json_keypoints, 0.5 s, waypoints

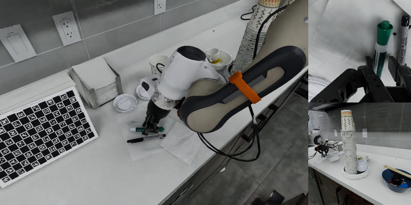R 591 364 20, 21 26 -94, -78 63 0, 30. Camera 274 586 591, 52 -42 -74, -62 -78 1
{"arm": {"points": [565.1, 332.7, 133.1, 610.5, 348.4, 20.3, 571.2, 380.0, 20.1]}}

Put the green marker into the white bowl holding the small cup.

{"arm": {"points": [564.6, 332.6, 132.9, 608.9, 349.2, 20.1, 571.4, 379.3, 20.0]}}
